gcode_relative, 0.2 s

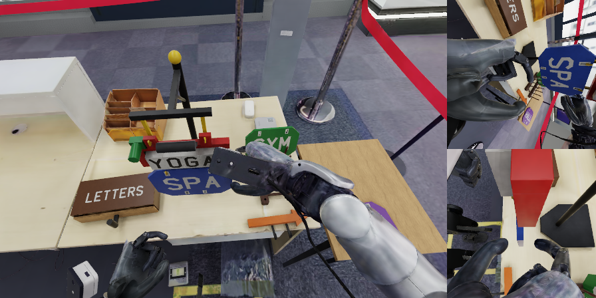R 435 -53 244, -1 59 -81, 100 1 -1, 36, tips 72 96 128, 60 140 130, 38 110 68, 21 117 74, -1 120 70. L 299 97 196, 25 -94 23, -95 -20 22, 41, tips 54 -94 137, 44 -151 138, 17 -115 74, -1 -124 83, -22 -128 77. Camera 227 -36 638, 58 0 -82, -4 -100 -3

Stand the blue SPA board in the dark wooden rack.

T1 G91 G1 X-0.5 Y10.9 Z2.3 A0.0 B0.0 C0.0 S40.1
T2 G91 G1 X0.0 Y0.0 Z0.0 A0.0 B0.0 C0.0 S40.2
